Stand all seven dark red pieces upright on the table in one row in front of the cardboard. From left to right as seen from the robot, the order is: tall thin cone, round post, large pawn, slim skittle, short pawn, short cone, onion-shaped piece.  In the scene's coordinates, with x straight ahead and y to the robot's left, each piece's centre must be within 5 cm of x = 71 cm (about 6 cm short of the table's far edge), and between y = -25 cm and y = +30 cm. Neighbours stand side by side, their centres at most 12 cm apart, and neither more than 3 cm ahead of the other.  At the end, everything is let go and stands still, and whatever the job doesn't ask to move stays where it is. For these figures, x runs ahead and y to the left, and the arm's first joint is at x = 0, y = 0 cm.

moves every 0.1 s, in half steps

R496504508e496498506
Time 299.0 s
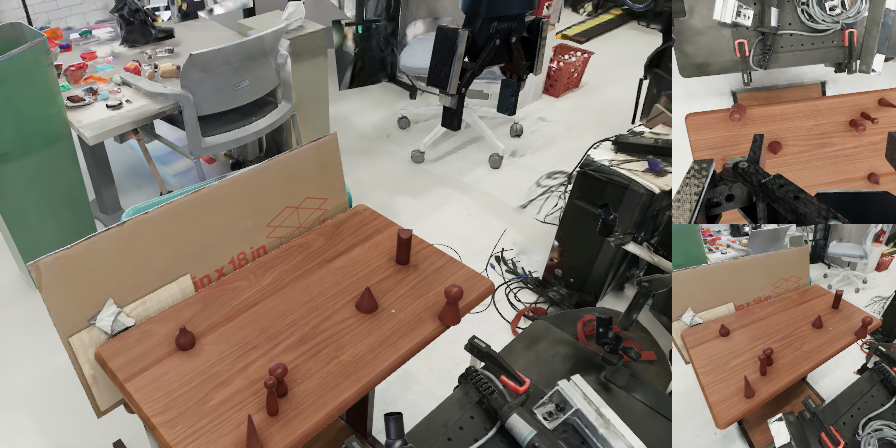C537 R537575392497599485420488441088e601502300

R490516529e482494522
R478536562504500499500e461486544
R469562599506500498500e436482575
R462588634506500498500e414482607
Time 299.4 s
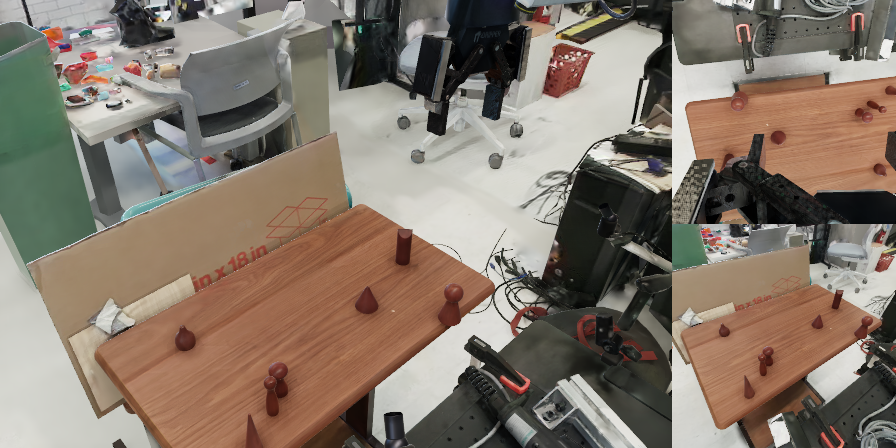C537 R534579397496599487420489441088e599502303

R460616662507500495500e395486635
R461640681507498495500e381498662
R464666690507496495500e377516680
R473686690507496495500e379538690
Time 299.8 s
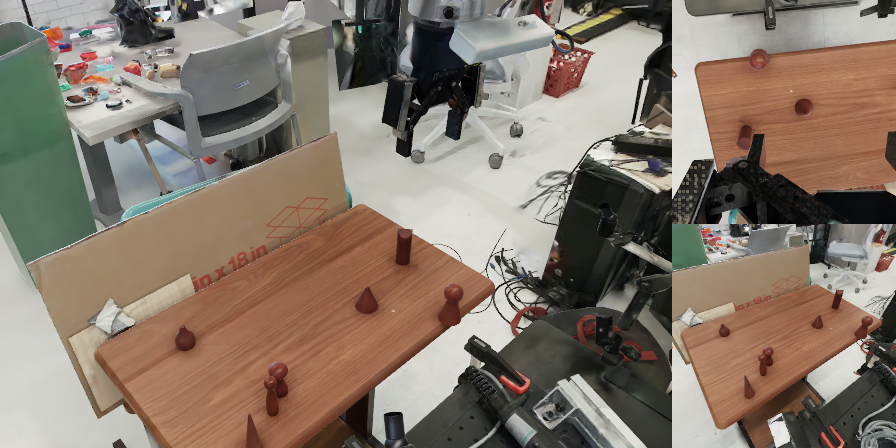C537 R529602423497600494420494441088e583501324

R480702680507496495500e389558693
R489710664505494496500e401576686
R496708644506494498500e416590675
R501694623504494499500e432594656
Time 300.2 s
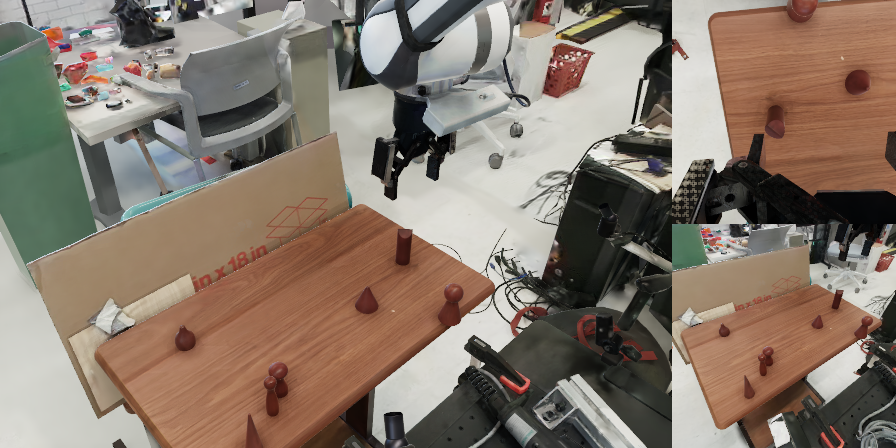C537 R529634444500600498421499439088e569510348

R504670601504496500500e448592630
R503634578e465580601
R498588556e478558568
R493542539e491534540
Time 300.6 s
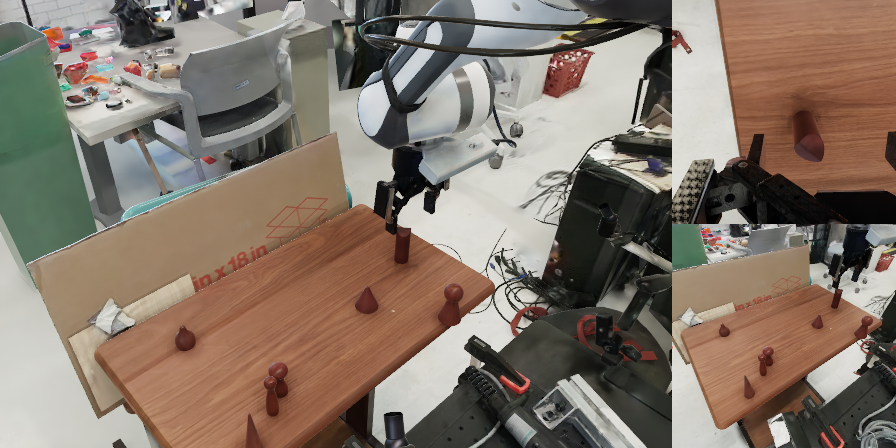C537 R532655453502600499421501439088e563520363

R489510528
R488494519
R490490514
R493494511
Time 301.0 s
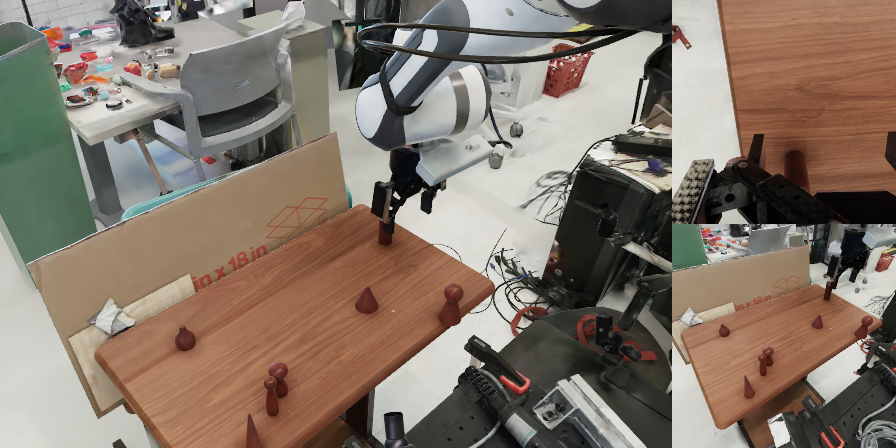C537 R530656456501600500421501438088e563522365

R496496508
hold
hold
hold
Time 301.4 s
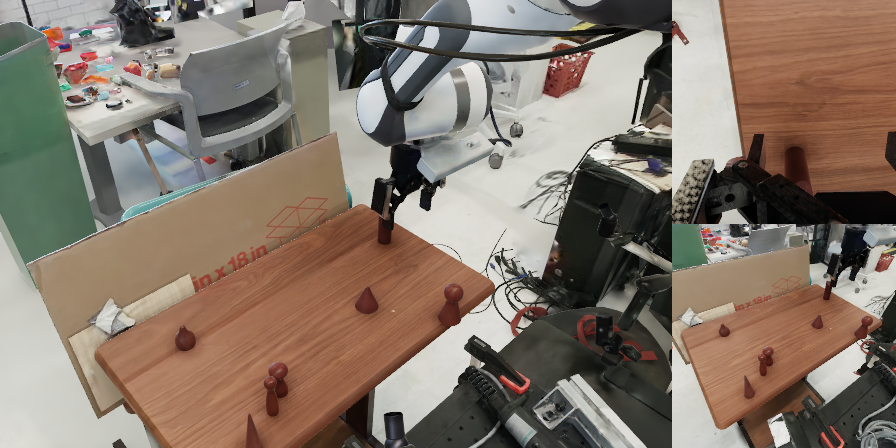C537 R530655457500600500422500438088e563522365

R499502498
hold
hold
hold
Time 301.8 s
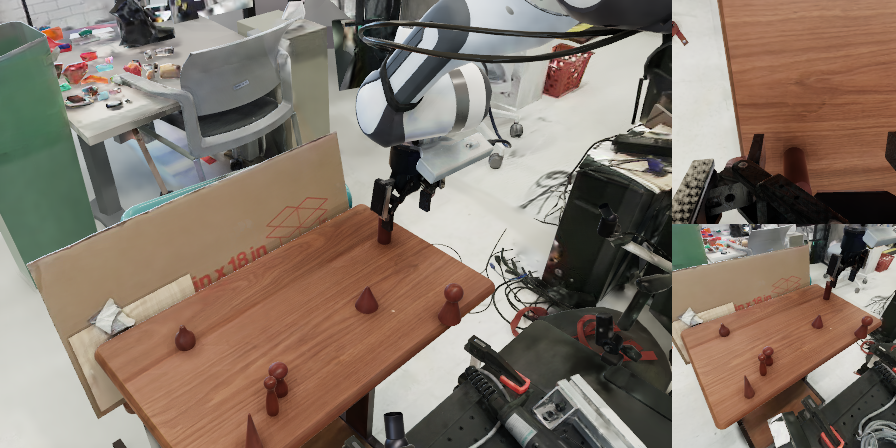C537 R530656457500600500422499438088e563522365

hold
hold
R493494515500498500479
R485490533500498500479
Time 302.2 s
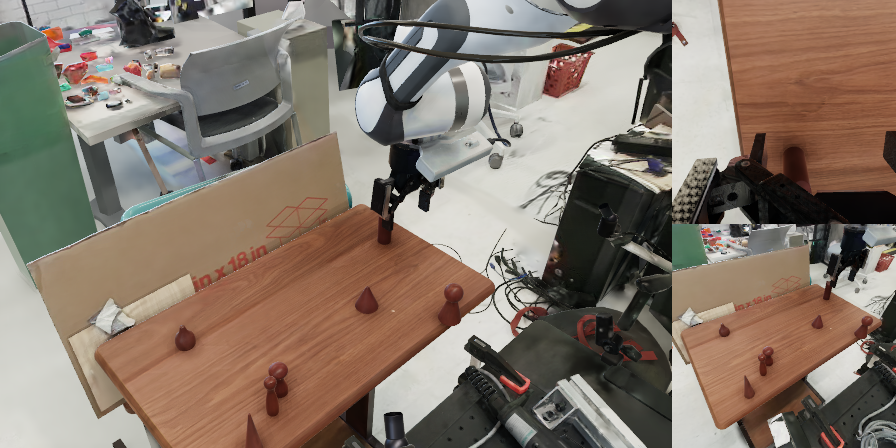C537 R530655457500600499422499438081e563523366

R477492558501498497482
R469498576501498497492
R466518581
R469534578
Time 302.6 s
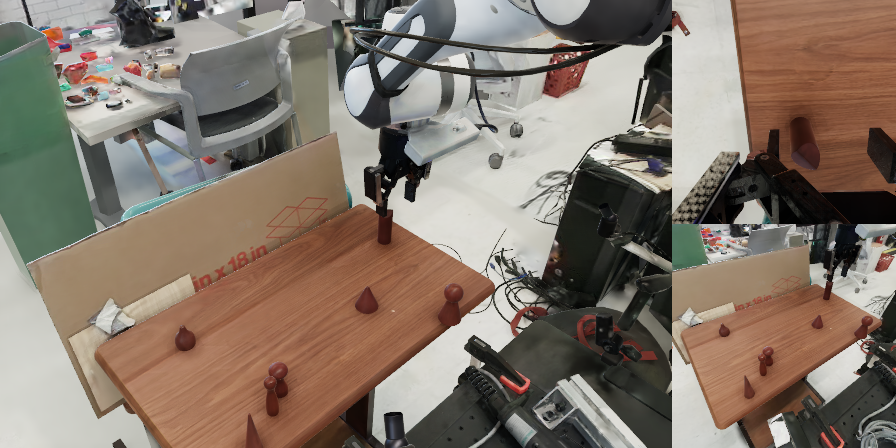C537 R526654466500600499422500437067e561527370

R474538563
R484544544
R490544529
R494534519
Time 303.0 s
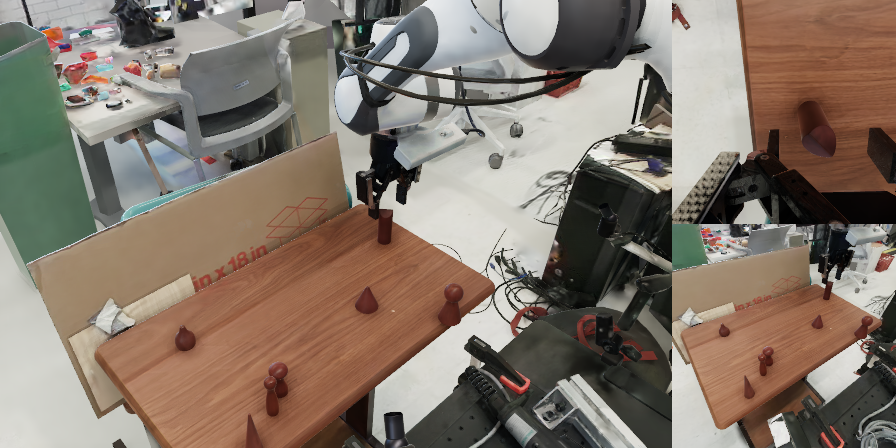C537 R523659471501600499423500437067e559534375

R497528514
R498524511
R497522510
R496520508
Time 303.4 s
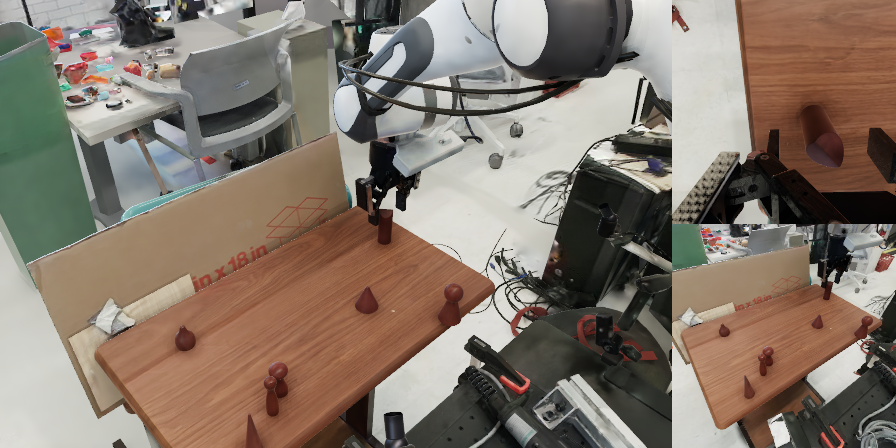C537 R524664472501600498423500437067e558537377

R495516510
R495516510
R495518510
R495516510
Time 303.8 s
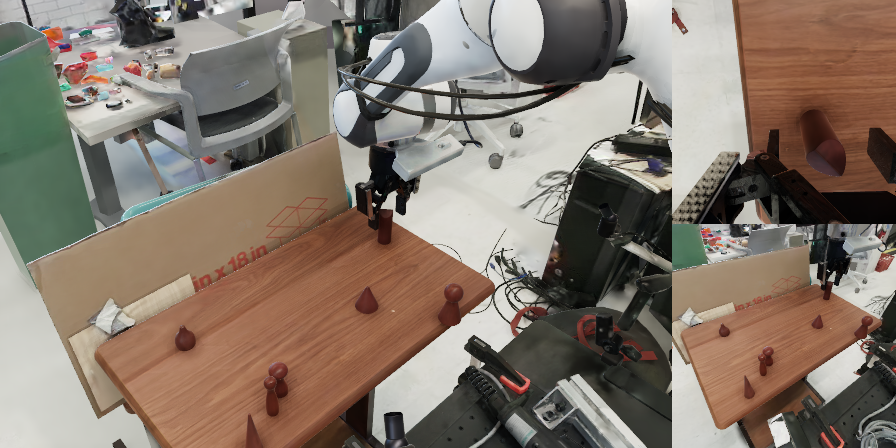C537 R524666471502600497423500437067e558538377

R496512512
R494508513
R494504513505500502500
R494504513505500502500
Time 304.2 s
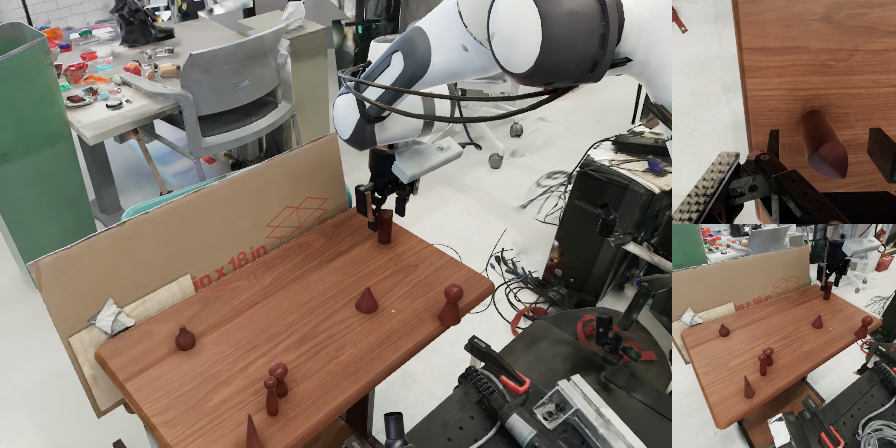C537 R523667472501600498423500437067e557539378

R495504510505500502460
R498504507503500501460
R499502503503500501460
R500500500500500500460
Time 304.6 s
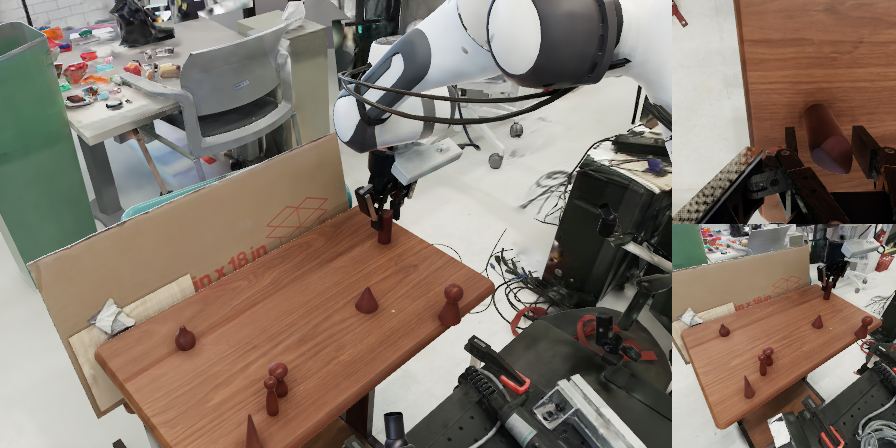C537 R523667473501600500423500437041e558539378

R500500500500500500460
R501498497500500500464
R501498497500500500473
R501498497500500500473
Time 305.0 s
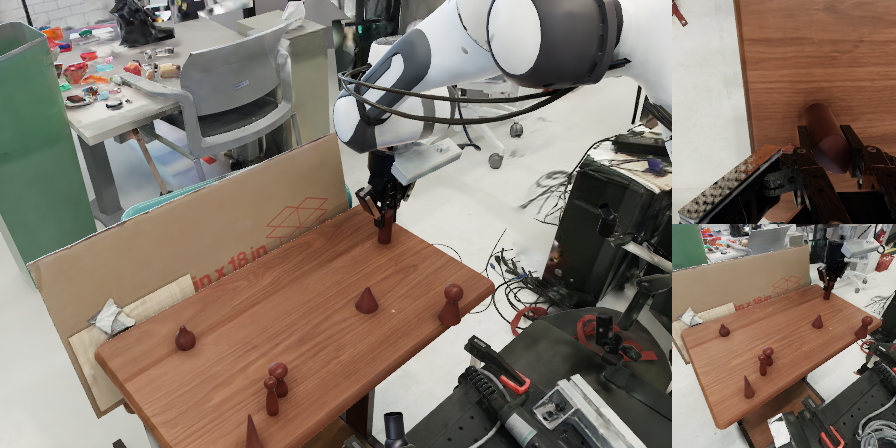C537 R523667473500600500423500437027e557539378

R499486496500500500473
R493474494
R473458480
R453444464
R437446451
R431454436
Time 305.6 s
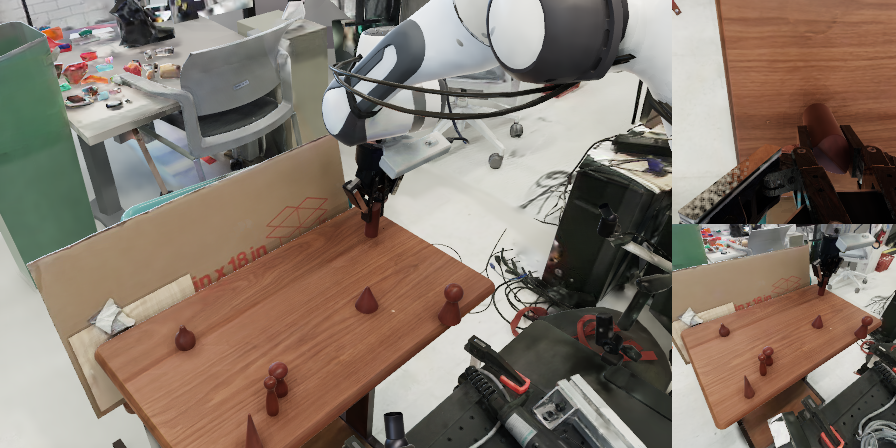C537 R515662472498600501424500435027e556537376

R434468426496504495490
R440476424495504493490
R442482425495506493490
R446484429495506493490
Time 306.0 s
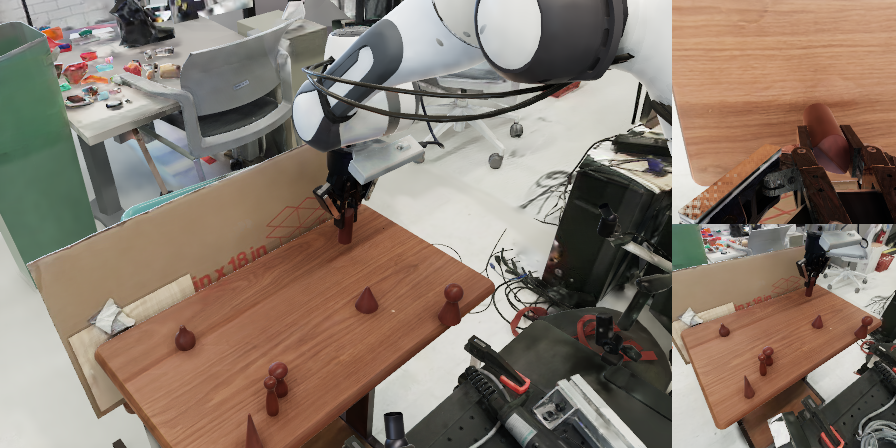C537 R502661464498600501423499436027e552535372

R446484430495504493490
R446484430497504493490
R446484430497504493490
R447484432497504493490
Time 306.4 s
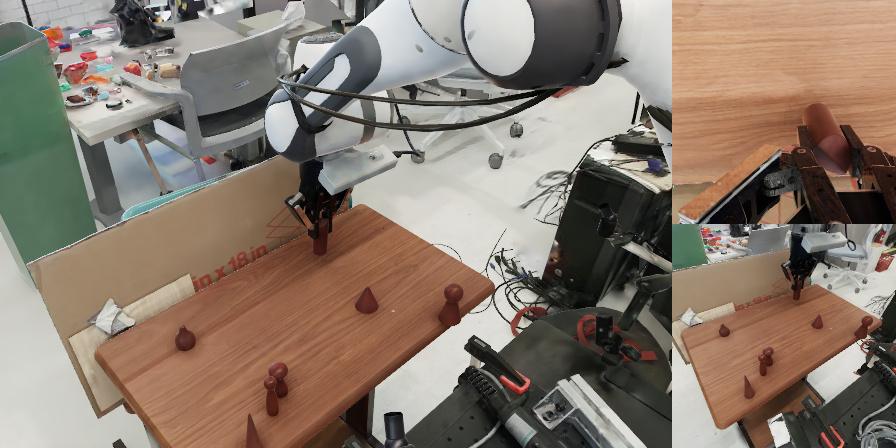C537 R491661456497600500423498436027e548535369

R447486432497504493490
R450486433499504492490
R450486435499504492490
R449486438499504492490
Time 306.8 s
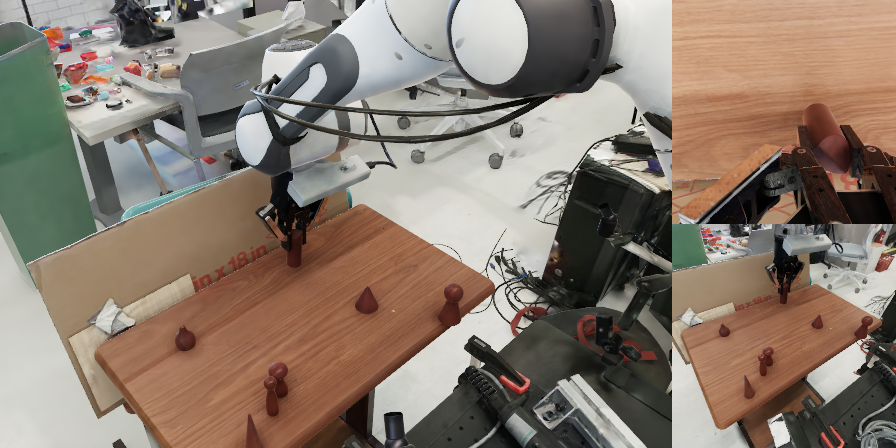C537 R481661449497600499423497436027e544535367

R447486439499504492490
R446486441499504492490
R445486444501504491490
R444486448501502491490
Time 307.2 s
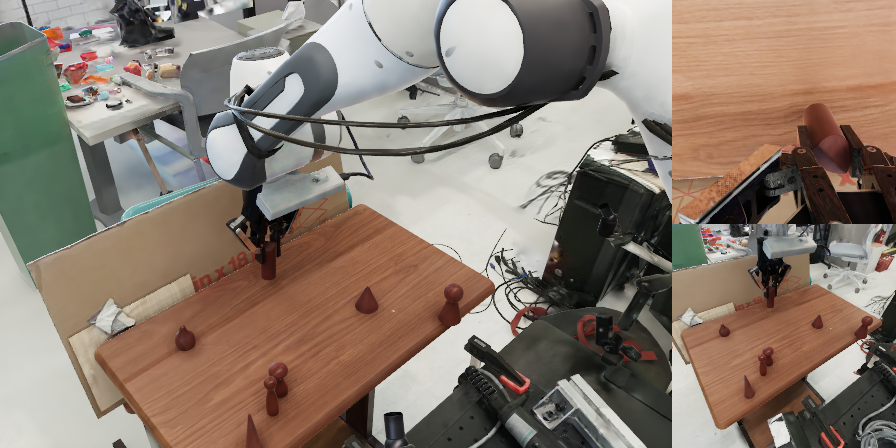C537 R469660440496600499423497437027e540535363

R442490449501502491490
R441492451501504491490
R440498454500504489490
R442504458500504489490
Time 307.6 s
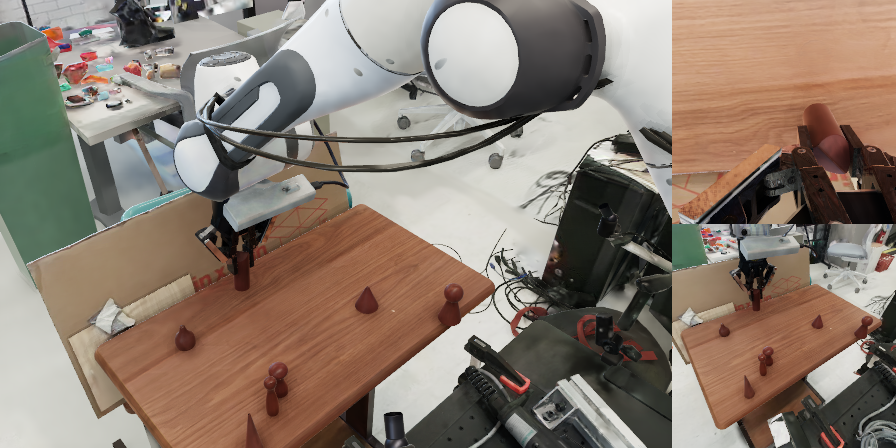C537 R458659432496600499423496437027e537536360

R457506471501504491490
R469516480501502491490
R480522486501502491490
R485524489501504491490
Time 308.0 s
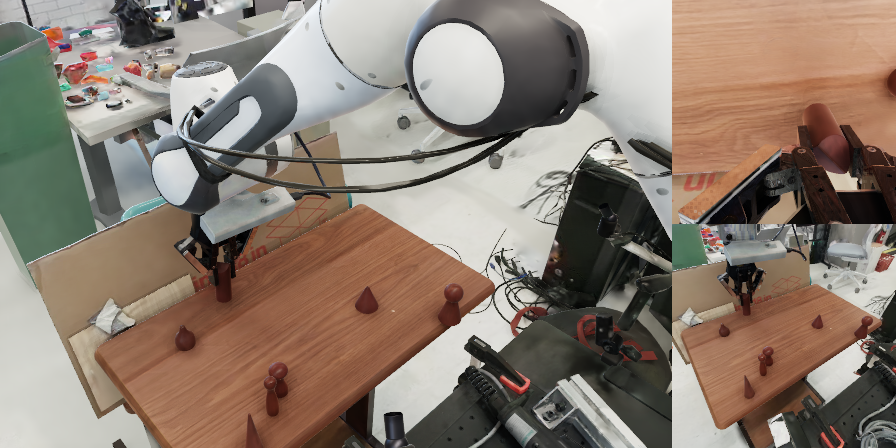C537 R452661428497600498423496437027e533538359

R485524489501504491490
R486520490503502490490
R492512495504502492490
R497510497504502492490
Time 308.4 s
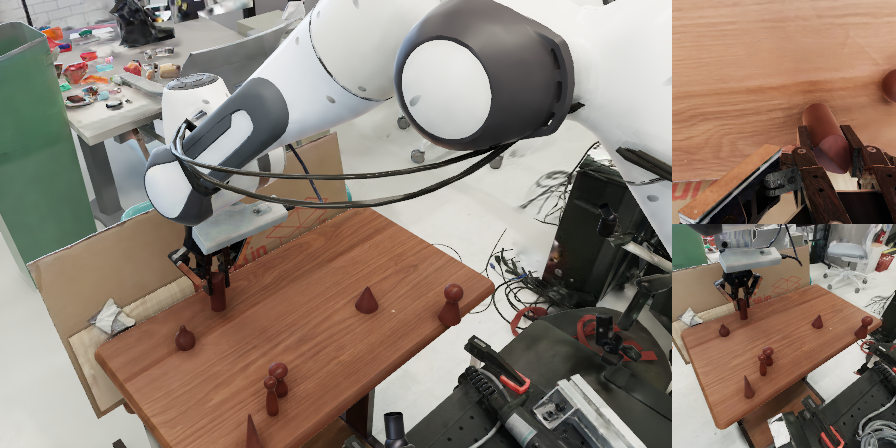C537 R450664426497600498423496437027e532541360

R501512502504502492490
R503514503504502492490
R503516503504504492490
R503516503504504492490
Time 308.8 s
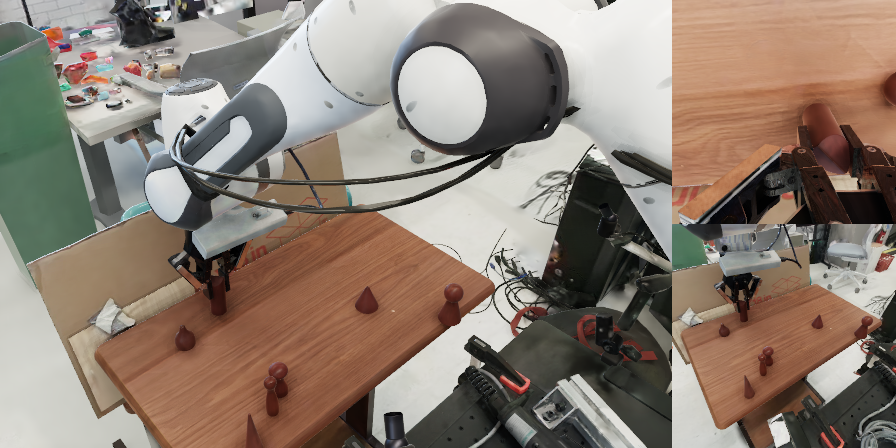C537 R450666426498600497423497437027e531542360

R501510504504502494490
R501506504504502494490
R500502504504502494490
R500500504504502494490
R501500504504502494490
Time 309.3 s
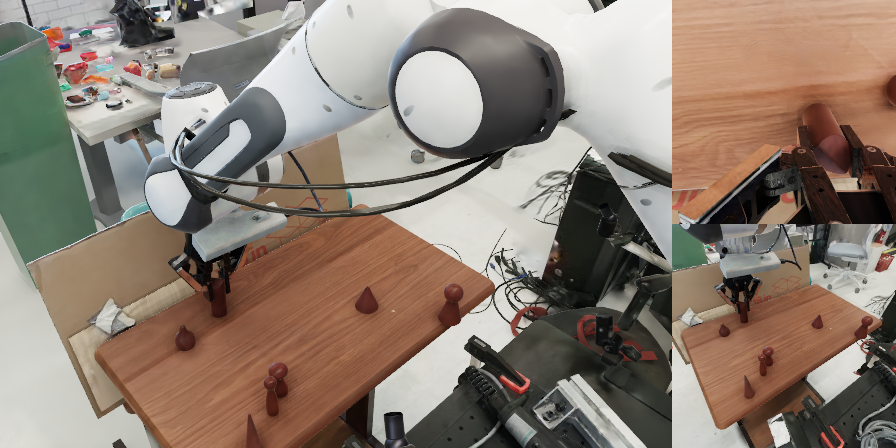C537 R450667426498600497422497437027e531543360

R501500504504502494490
R503500501504502494490
hold
R504500500501500497528
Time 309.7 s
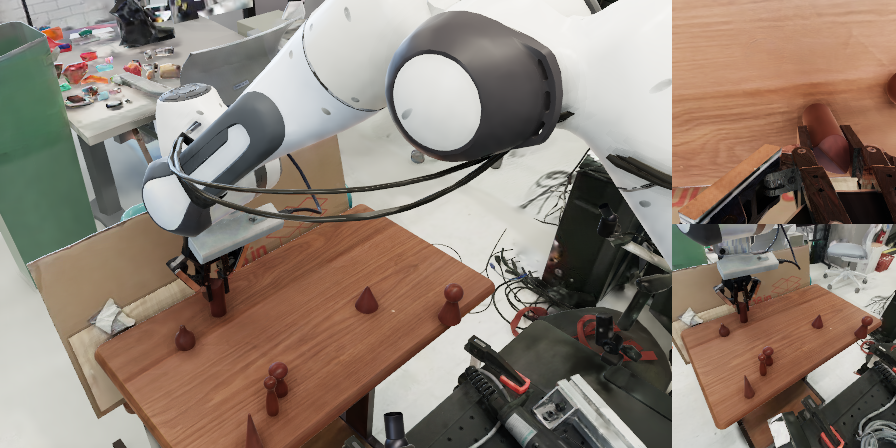C537 R450667426499600499422499437027e530543360

R505500502501500497528
R505500502499500498528
R505500502499500498521
R502500499499500498512
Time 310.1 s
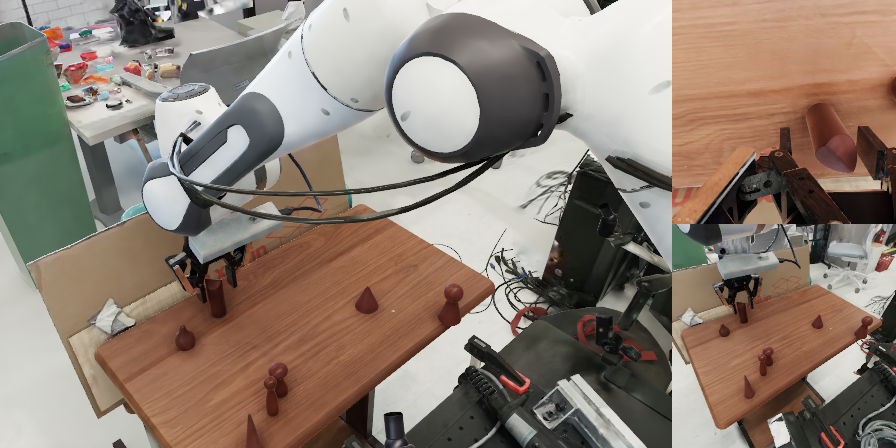C537 R450667426500600499422500438054e530543360

hold
hold
hold
hold
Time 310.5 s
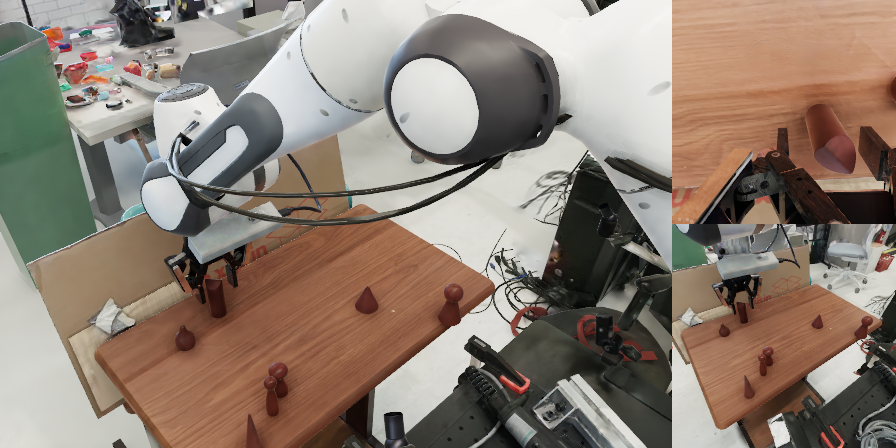C537 R450667426501600499422500437056e530543359

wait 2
R508488486500506500500
R515478471500512500500
R531458441500526500500
R549438413499538503500
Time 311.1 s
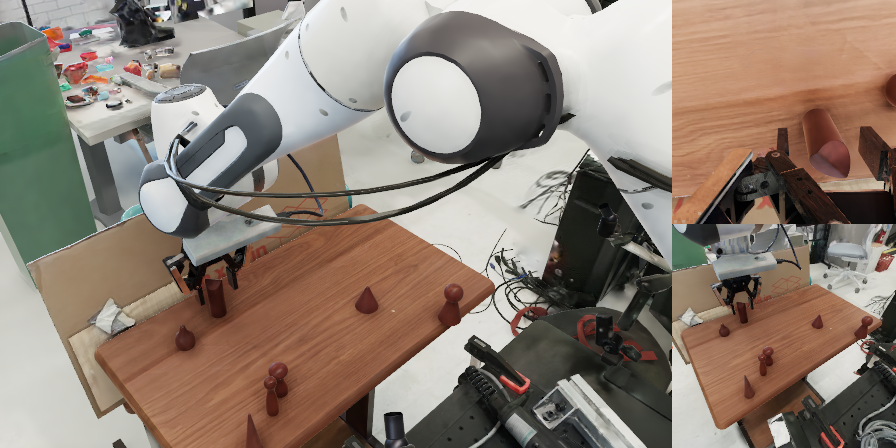C537 R451666423502600499417501444056e530541358

R558432399499544503500
R561434396500544504500
R564448397500546506500
R567460398500546506500
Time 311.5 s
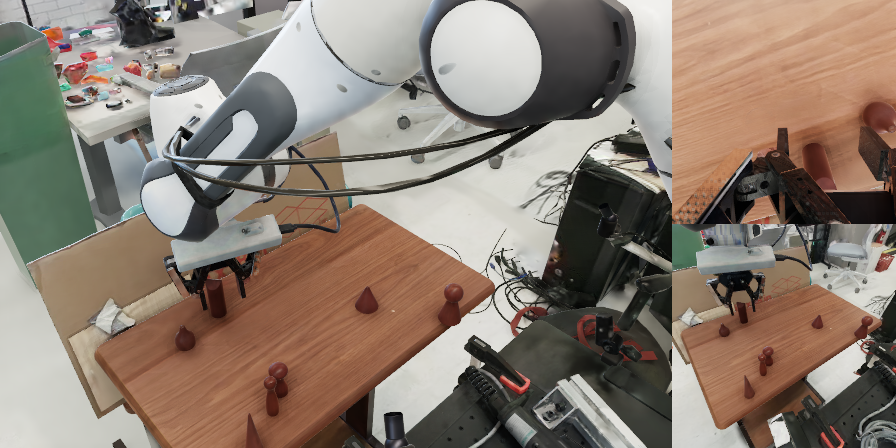C537 R455659413503600499408502461056e533530351

R567474398500546506486
R567480398500546506486
R565484399500546506488
R565484399500544506500
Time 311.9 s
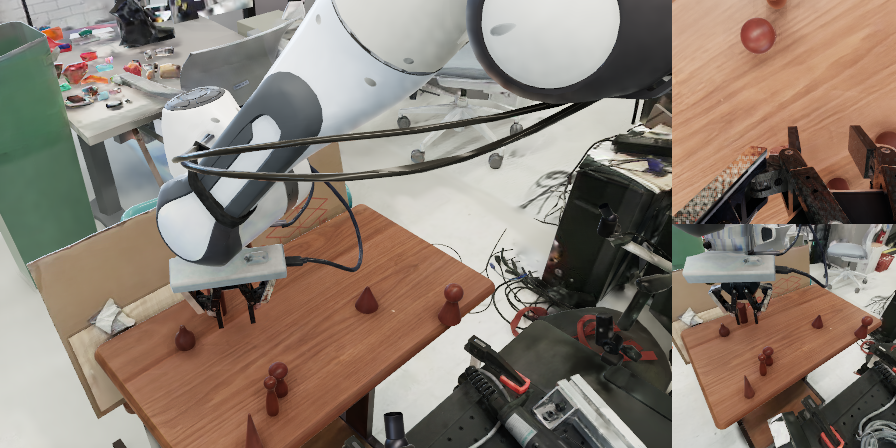C537 R463657399503600500401503486041e538522343

R562486402500542506500
R557486408501536508500
R549486424499528509500
R546486434499522509500
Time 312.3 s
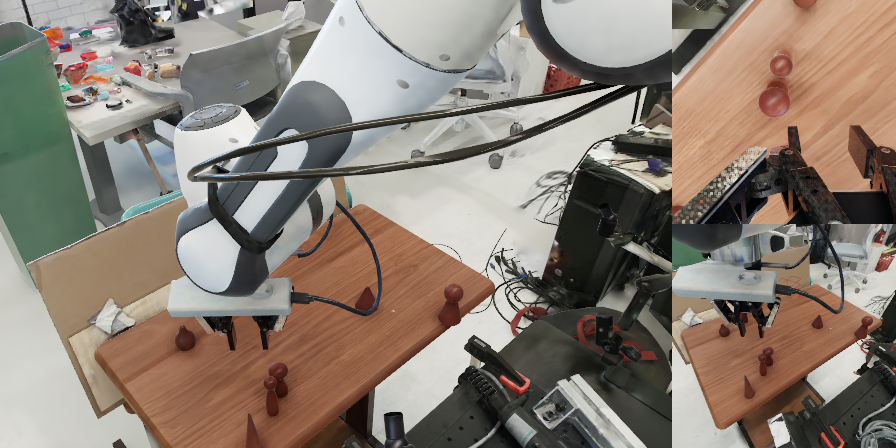C537 R469657388503600500400503502041e542517337

R541488444498518507500
R537488450500516506500
R528488462500510506500
R525490465500506506500
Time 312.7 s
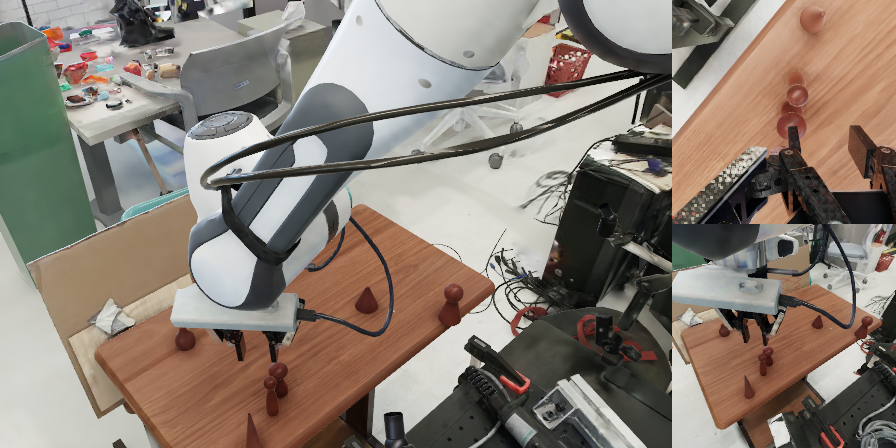C537 R472656383503600499400503509041e544514335

R522490468500504506500
R522492468500504506500
R522492468500502506500
R522492468500502506500
